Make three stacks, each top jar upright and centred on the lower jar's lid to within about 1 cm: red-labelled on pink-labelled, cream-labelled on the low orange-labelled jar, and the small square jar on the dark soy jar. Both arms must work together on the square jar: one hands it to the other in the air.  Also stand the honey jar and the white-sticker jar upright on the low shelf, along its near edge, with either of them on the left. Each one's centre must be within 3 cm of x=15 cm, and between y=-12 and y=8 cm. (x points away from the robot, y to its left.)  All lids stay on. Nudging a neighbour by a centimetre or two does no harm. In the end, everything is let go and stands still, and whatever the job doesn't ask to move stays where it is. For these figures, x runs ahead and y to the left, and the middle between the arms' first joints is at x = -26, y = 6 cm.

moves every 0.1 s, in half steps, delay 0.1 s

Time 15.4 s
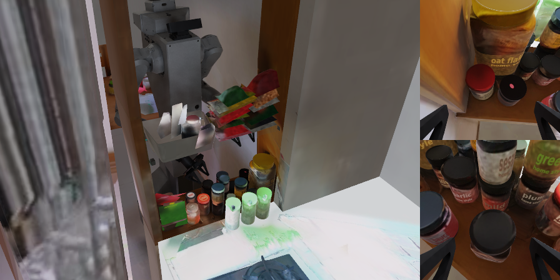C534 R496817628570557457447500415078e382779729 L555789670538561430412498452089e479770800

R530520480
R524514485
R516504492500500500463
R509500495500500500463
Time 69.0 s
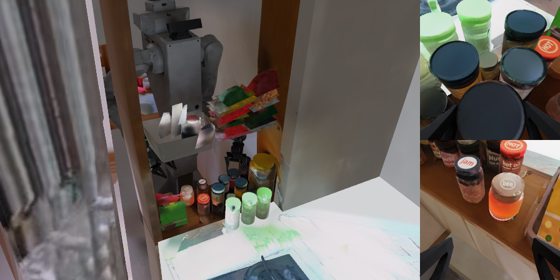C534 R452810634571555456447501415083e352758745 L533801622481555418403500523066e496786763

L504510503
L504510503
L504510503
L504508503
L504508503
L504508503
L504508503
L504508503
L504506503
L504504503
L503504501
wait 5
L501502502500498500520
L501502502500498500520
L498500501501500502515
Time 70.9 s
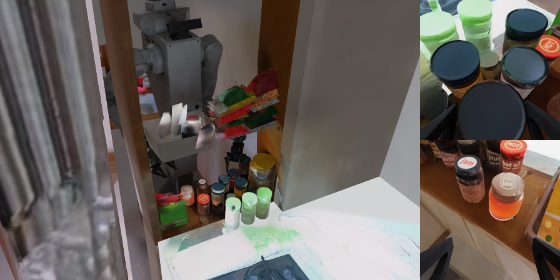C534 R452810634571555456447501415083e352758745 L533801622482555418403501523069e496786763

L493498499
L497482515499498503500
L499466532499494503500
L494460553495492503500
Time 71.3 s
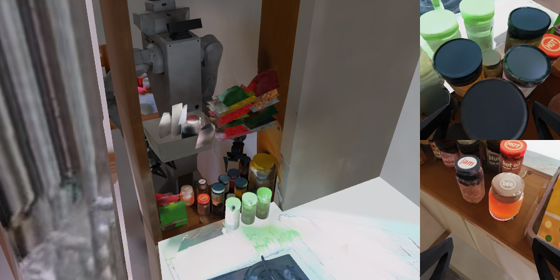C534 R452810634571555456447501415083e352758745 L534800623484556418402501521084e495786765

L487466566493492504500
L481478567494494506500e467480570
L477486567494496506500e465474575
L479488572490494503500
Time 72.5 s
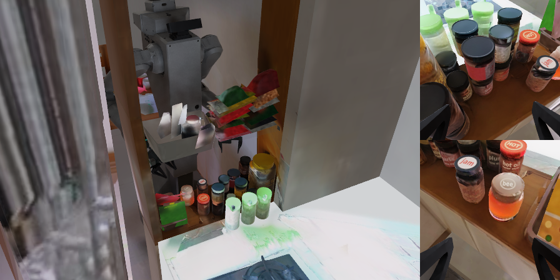C534 R452810634571555456447501415083e352758745 L530793656494545411400501508084e477771798

L494494519e506482533
L491498521496500502500
L492496518
L491496516
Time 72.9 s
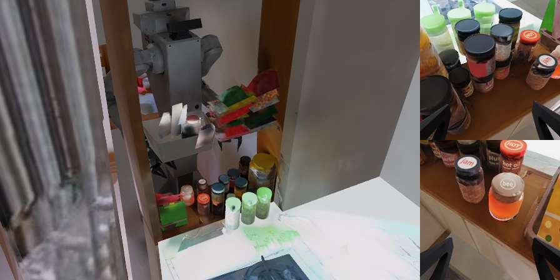C534 R452810634571555456447501415083e352758745 L530793659496543410400502506084e477769802

L493494517496498502500
L495494512e501488520
L494496506e506492515
L495496503
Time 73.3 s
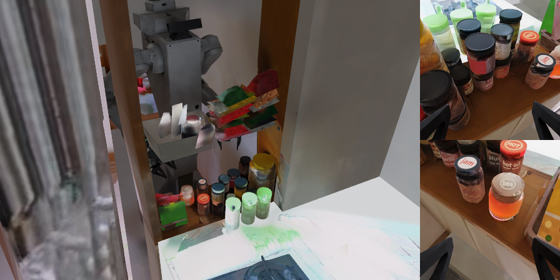C534 R452810634571555456447501415083e352758745 L529793662497542409400501504084e476766805

L496496500
L496494500
L496494500
L496494500
L496494500
L496496500
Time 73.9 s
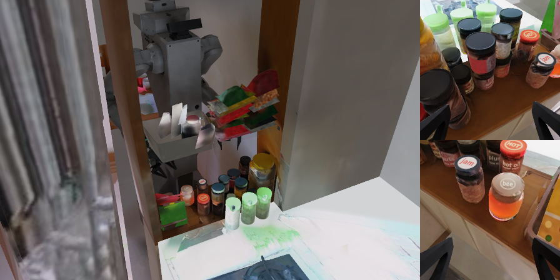C534 R452810634571555456447501415083e352758745 L529793662497542409400501504084e476766806

L496498500
hold
hold
hold
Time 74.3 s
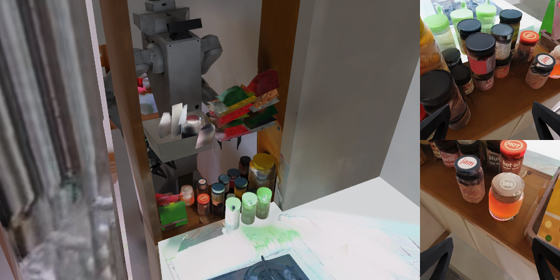C534 R452810634571555456447501415083e352758745 L529793662497541409400501504084e476766806

hold
hold
hold
hold
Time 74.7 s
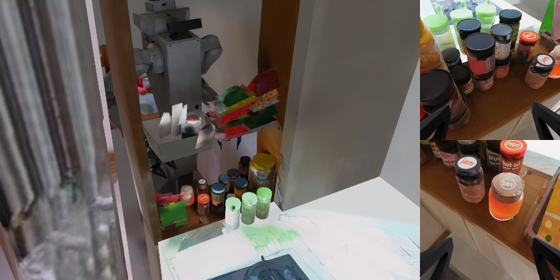C534 R452810634571555456447501415083e352758745 L529793662497541409400501504084e476766806

hold
hold
hold
hold
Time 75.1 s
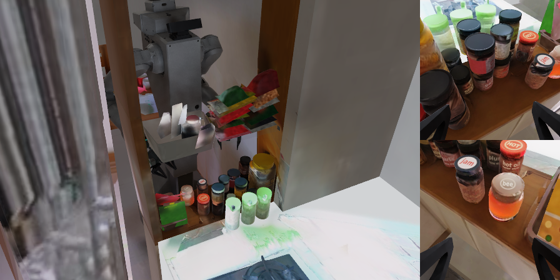C534 R452810634571555456447501415083e352758745 L529793662497541409400501504084e476766806

done
